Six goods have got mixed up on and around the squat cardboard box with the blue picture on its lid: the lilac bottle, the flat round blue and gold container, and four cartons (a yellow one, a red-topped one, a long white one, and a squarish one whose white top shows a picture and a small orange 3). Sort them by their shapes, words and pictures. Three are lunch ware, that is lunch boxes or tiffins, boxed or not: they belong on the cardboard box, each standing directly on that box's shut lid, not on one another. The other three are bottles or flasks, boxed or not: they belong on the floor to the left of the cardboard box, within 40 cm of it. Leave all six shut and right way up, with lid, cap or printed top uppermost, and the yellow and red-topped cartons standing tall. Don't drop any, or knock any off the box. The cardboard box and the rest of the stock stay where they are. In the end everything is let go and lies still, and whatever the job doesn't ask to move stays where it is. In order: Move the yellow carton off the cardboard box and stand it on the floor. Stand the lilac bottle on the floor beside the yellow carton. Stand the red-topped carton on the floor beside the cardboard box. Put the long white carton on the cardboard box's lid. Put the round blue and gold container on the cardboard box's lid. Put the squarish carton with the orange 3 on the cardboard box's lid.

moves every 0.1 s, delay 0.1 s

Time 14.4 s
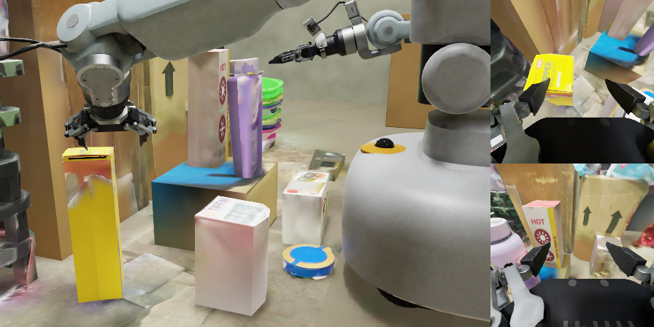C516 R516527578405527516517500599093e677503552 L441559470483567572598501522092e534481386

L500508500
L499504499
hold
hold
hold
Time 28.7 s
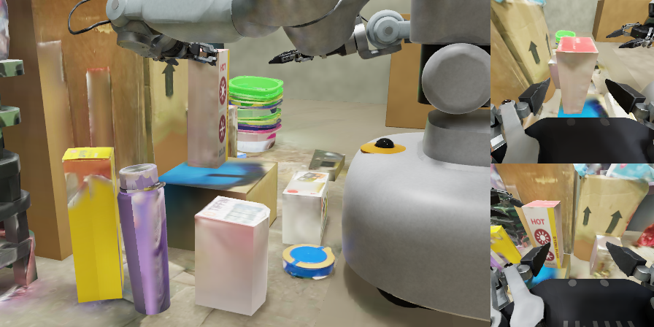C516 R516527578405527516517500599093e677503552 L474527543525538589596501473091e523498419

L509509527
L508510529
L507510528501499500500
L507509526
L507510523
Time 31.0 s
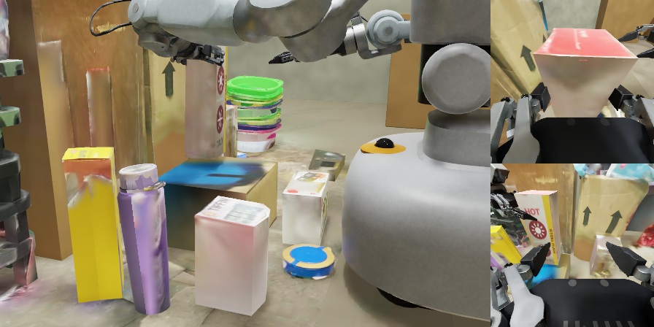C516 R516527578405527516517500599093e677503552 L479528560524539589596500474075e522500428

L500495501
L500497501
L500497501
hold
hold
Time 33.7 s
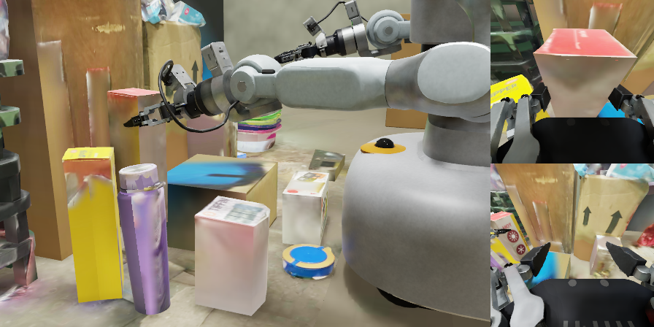C516 R516527578405527516517500599093e677503552 L445558503417536542545501589075e578521415

L500546499499497498490
L499532499
L501524501
L501513501499501501518e493498496
L501506501499501501518e493497493
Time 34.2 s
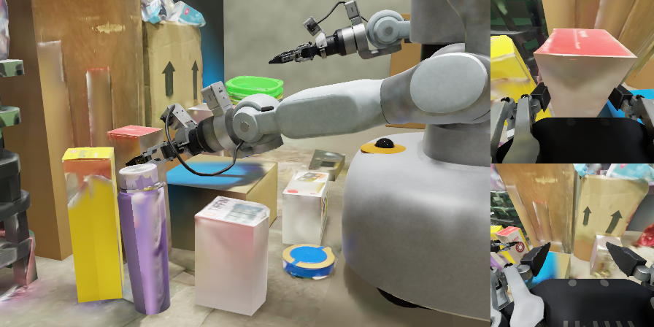C516 R516527578405527516517500599093e677503552 L445573503416538540543500590077e578523421

L500502500499501500514
L502504500499500499506
L503505499
L503505499
L503505499
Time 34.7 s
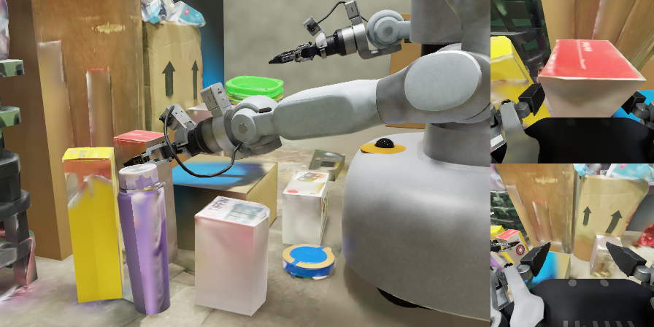C516 R516527578405527516517500599093e677503552 L444572504416537540543500590092e576523420

L503504499
L502503499
hold
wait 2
R503508496501495497500 L510496497
R506517492502489494500 L521492494
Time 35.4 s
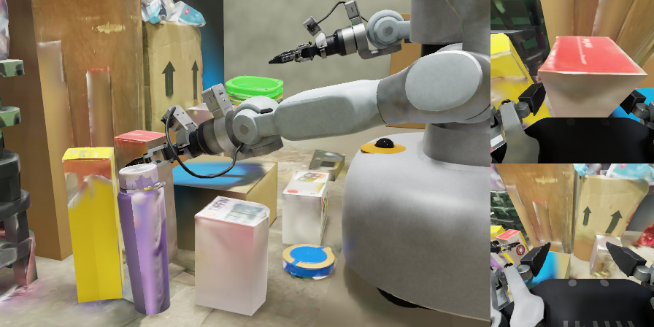C516 R516528577405528513514500599092e677502556 L446573503416538539543501590092e579522417

R512530490504483489500 L531486489
R515539487505478486500 L536480485
R516542486506476485500 L543484483499507500500
R516543486506476485500 L549489485497514499500
R515542486506475486500 L553497483494521497500
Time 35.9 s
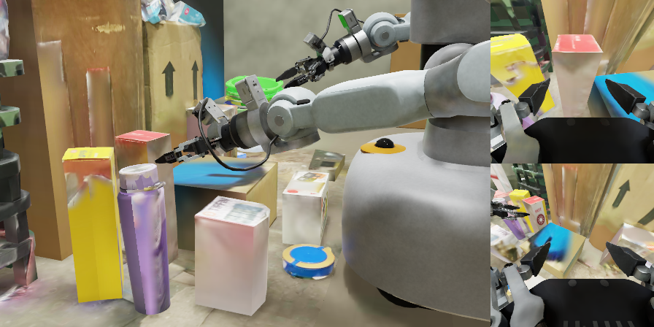C516 R524548567418552477469494595092e674494580 L470569494423542549555504583092e588511399

R515543485506475486500 L557503486493526495500
R516544486506475485500 L556506483492527495500
R516543485506475485500 L557506485492528496500
R515542486506475485500 L557506485492528496500
R515543486506475485500 L557507484491528495500
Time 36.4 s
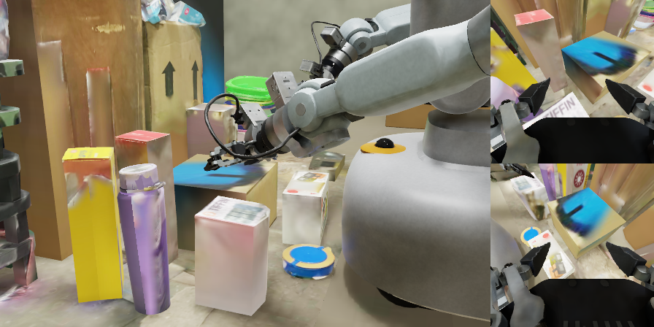C516 R533570558452573452428499570092e656492601 L500573485460557571589507545092e584490375

R514543487506475485500 L558508485491528495500
R514542486506475485500 L559508485492528496500
R513540485505476486500 L558509485492527495500
R512538484505477487500 L555508485492526495500
R509530488504483490500 L541504490494521497500
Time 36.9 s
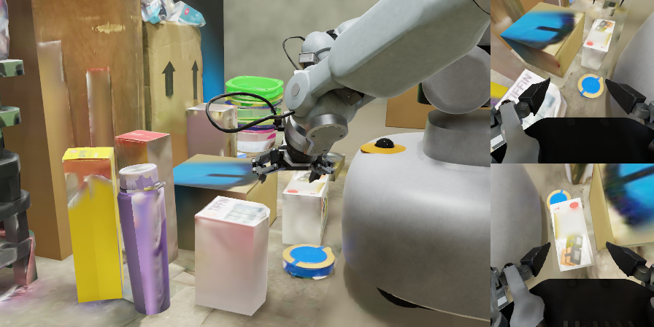C516 R541589550495585448407515534092e633498607 L529578476501570571600502497092e574475366

R506522491503487492500 L530503493496515498500
R504513497502493495500 L515500498499508499500e499501500
R499504499 L504498501e502503501
L499498503
L500499502
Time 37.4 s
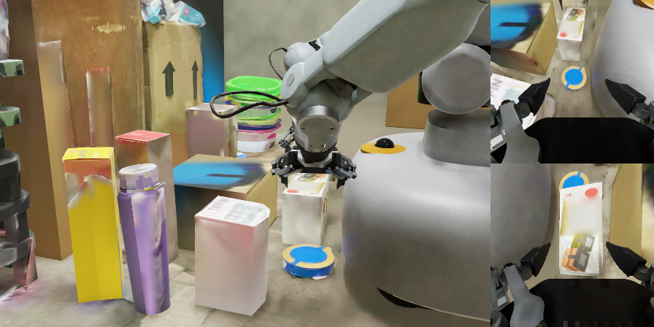C516 R542594549504586450405520526092e623501606 L534579475509572569599501486092e572472365

L500499502
L500499502
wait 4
R499501497
R497503495
R497503494
R497503495
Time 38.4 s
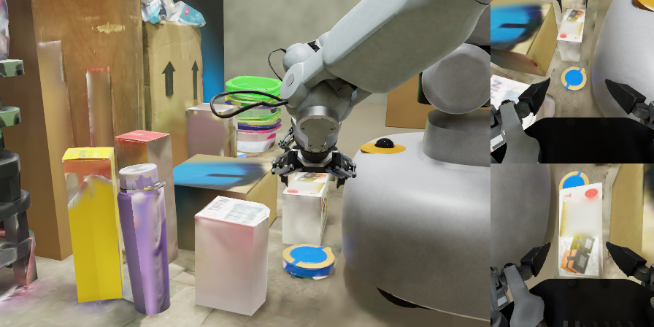C516 R542595547505586450405520526092e622502605 L534578475509572569599501486092e572473365

R497503495e496498503
R497502495e495497504
R498503497
R498505497
R499505496
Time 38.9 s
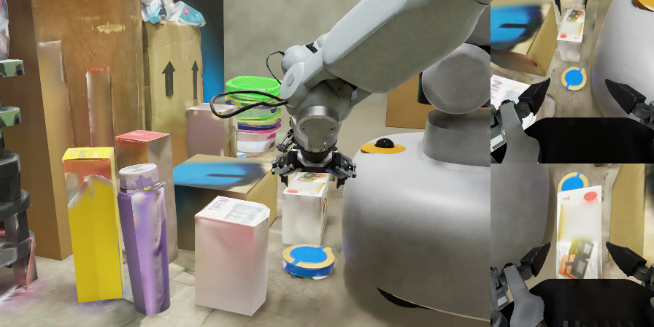C516 R541596545505586450405520526092e620502605 L534578475509572569599501486092e572473365

R499505496
R499506497
R500505497
R502505496
R504505496
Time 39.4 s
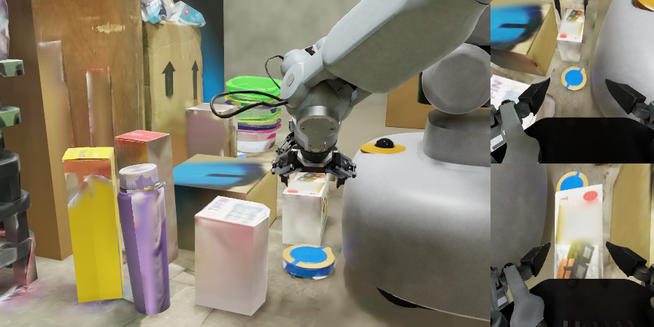C516 R540598544504587450405520526092e619503604 L534578475509572569599501486092e572473365

R506504495e502497503
R504505496500500502500e506497503
R504506497501500504500
R505506496501500504500
R504505497501500504500
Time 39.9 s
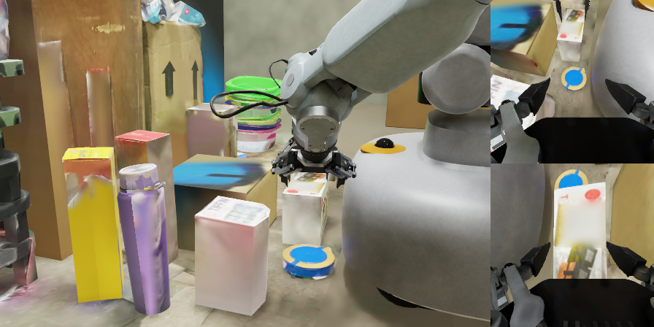C516 R541601542499587451405514527093e622503604 L534578475509572569599501486092e572473365

R503506496501500506500
R504506496501500505500
R503505497500500504500
R501506497500500503500
R501506497501500503500
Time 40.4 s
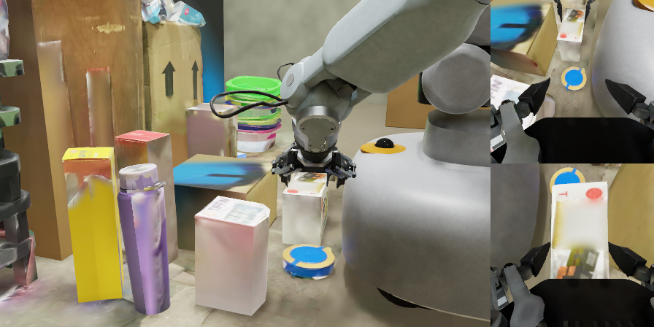C516 R540604542491588453404505527093e626503604 L534578475509572569599501486092e572473365

R500506497501500503500
R500506495500500503500
R499505496500500503500
R501503498
R501501499
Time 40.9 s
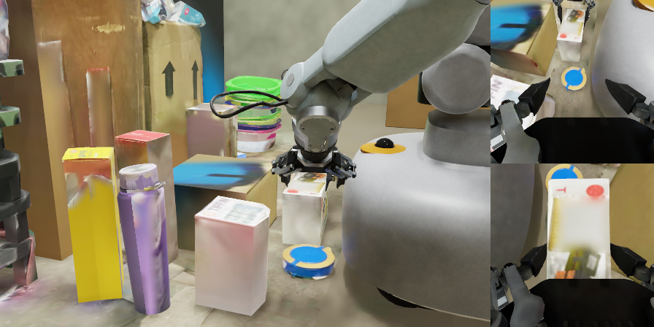C516 R540606541488588454404500527093e627503603 L534578475509572569599501486092e572473365

hold
hold
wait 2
R500501499500500500479
R500500500500500500479
R501500500500500500483
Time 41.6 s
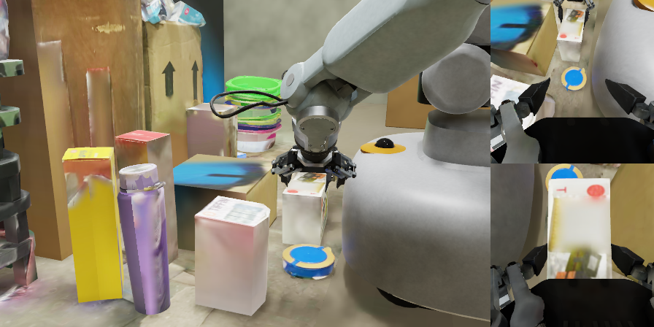C516 R540606541487588454404500527090e628503603 L534578475509572569599501486092e572473365

R501500500500500500483
R501500500500500500483
R501492500
R501484500
R498471499
R494463499
R494466499
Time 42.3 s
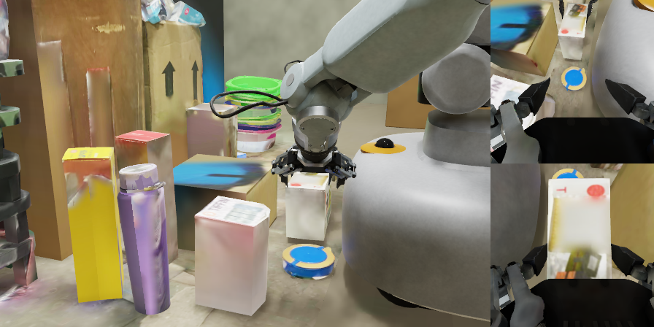C516 R542598541489588454404502527090e629501605 L534578475509572569599501486092e572473365

R494472499
R494483499
R494491500
R495495500
R495496500
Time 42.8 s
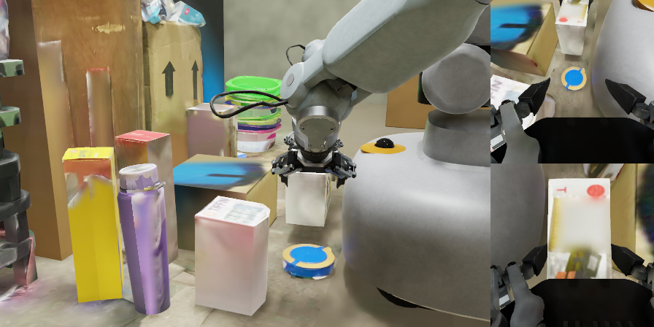C516 R541593540488588454404501527090e630499607 L534578475509572569599501486092e572473365

R495496500
R495496501
R496496500
R498497500
hold
hold
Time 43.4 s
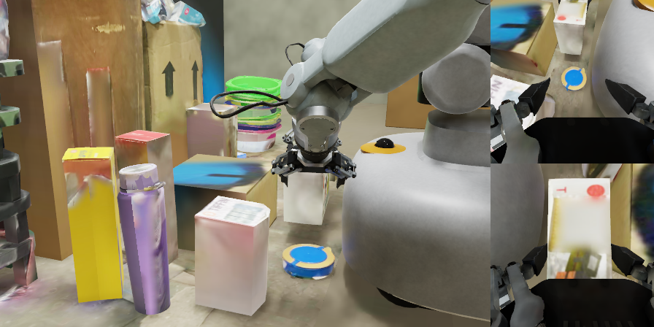C516 R540591540487588454404500527090e630498608 L534578475509572569599501486092e572473365

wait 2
R499487500
R499474500
R494455501501501500490
R492444501
R483438500
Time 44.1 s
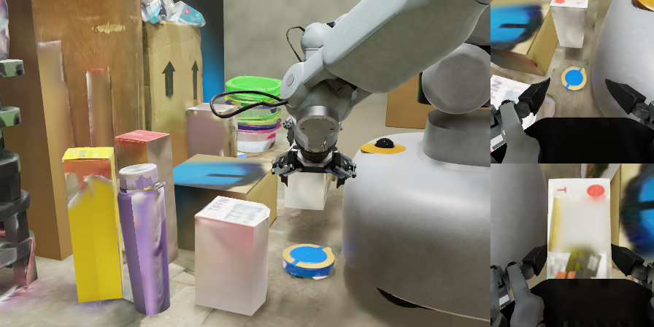C516 R540576541489588454404502528090e627495611 L534578475509572569599501486092e572473365

R477440501500500501490
R459457503499499501490
R443474504498497502490
R435491505497497503490
R435499506497498502490
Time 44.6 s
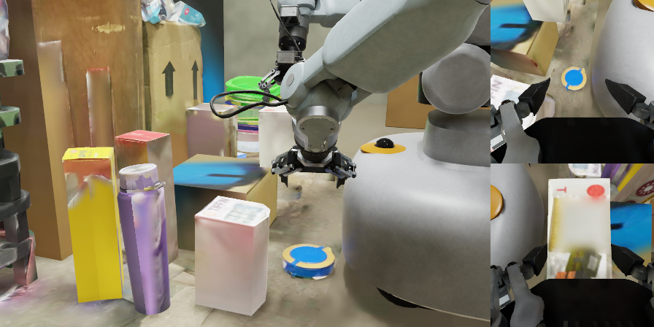C516 R515557542489586450403500523090e608494611 L534578475509572569599501486092e572473365

R436503507e443497490
R434501507e442491490
R434500508502504500490
R435499507502506499490
R437499506502507499490
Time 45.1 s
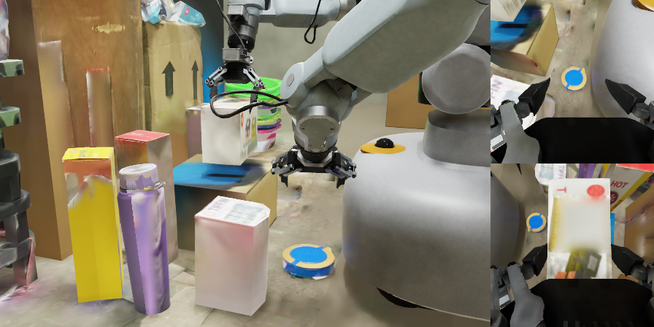C516 R486556544487586451404500527090e584492605 L534578475509572569599501486092e572473365

R436498507503508499490e447479480
R455512505503506499490e462484484
R473527506502503499490
R493532504
R499526503
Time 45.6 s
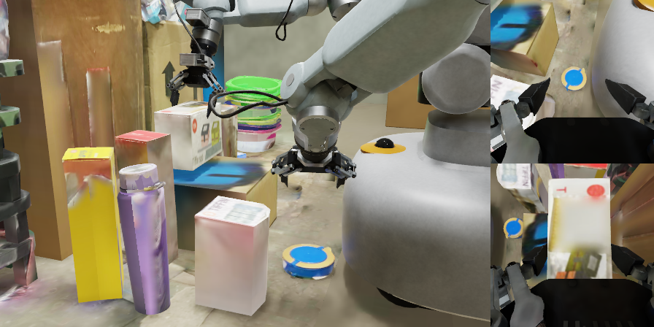C516 R467563545484587454406500534090e567488596 L534578475509572569599501486092e572473365

R500515501501501499514
R501508500
R500503499
R501503500e499496502
R501503500e499496502
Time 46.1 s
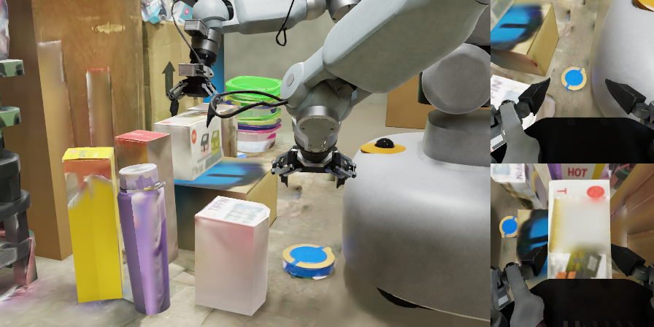C516 R466565544484587454406501534091e567489595 L534578475509572569599501486092e572473365

R502504503
R501504502
R501503500
R501502500
hold
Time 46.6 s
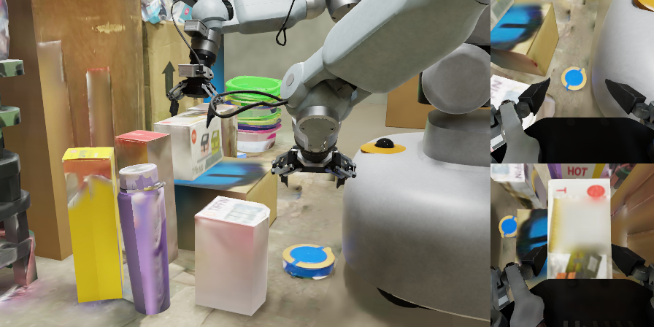C516 R467566545484588455406501534091e567488596 L534578475509572569599501486092e572473365

hold
hold
R502494504
R504487507
R504477512
R504471513
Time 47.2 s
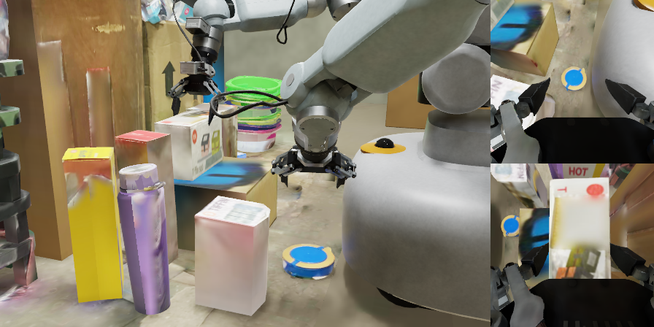C516 R468562548485588455406501534091e570487599 L534578475509572569599501486092e572473365

R518475505500498503495
R533483494499497504495e532497527
R548497481499495504488e541504525
R554506475500494504490
R556512469499494504485 L500500500500500500484
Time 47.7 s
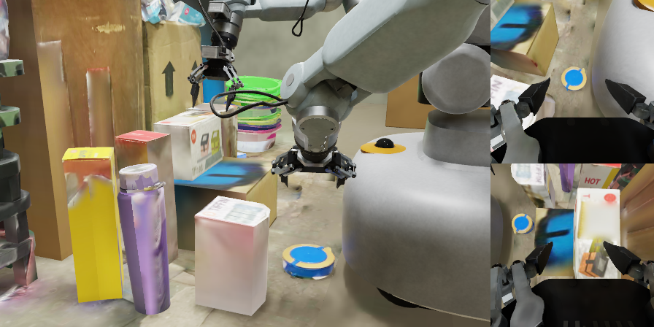C516 R485556545482587454405496530081e583487609 L534578475509572569599501486092e572473365

R554514470499494504490 L500500500500500500484
R550519471498495504486 L500500500500500500471
R548525472497495503490 L500500500500500500478
R546532473497496501486 L500505500500499500469
R542536473497496500490 L500510499501499500478
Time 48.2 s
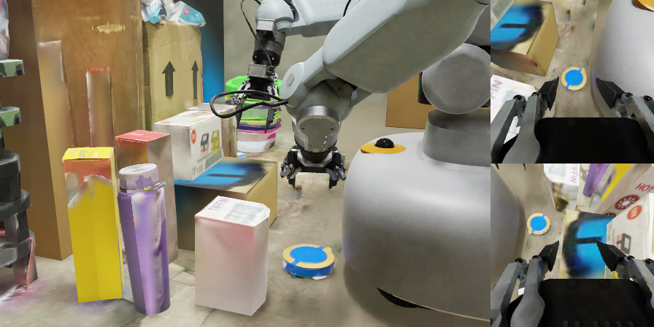C516 R511570531481584449403491523060e603494611 L534579476508571570599501487051e572475366

R539540474497496500487 L501518498501499500470
R537543476496496500491 L500523498500498499479
R535546478496497498487 L501533498500499499487
R532550481496497497490 L500540498500500500495
R527552482495497497487 L500545497
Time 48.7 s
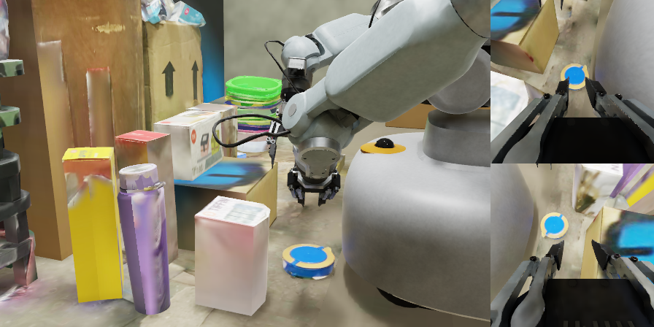C516 R526589520484580443402493517044e611500606 L534592476508570571599501488027e575483370

R526554485495497496491e506521478 L500546497
R523554487495497496488e502521476 L500546497
R521552488495498496491 L500546496
R515541493497499497491 L499538496
R513532495498499497495 L500531496
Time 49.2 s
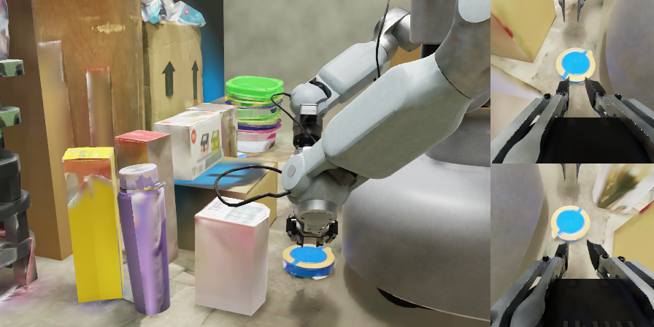C516 R537615512492575434401500512028e611509597 L534614476508570571599501488026e576497380

R505516498 L500517497
R502507500 L500506497
L499501498
hold
hold
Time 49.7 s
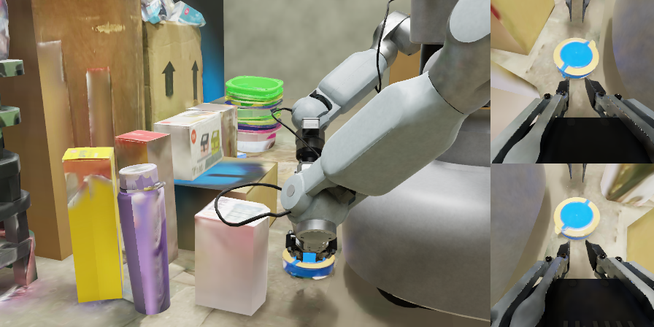C516 R538618512493575434401501512027e610511594 L534617475508571570599501488026e576501383

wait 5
R499507498 L501508501
R499514496 L501515503
R500520495 L501521506
R501524495 L501523506
R501520493 L500519508
R500514491 L501513510
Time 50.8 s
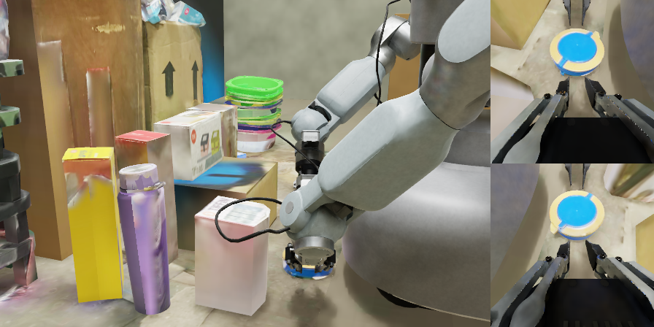C516 R537627508493575434401501512027e607514589 L534627478508571570599501488026e575505388

R499505490 L500505511
R500499491499500500500 L501500510501499500500
R500497490498499501500 L501497510502499500500
R500495488 L502496512
R500495488 L502496512
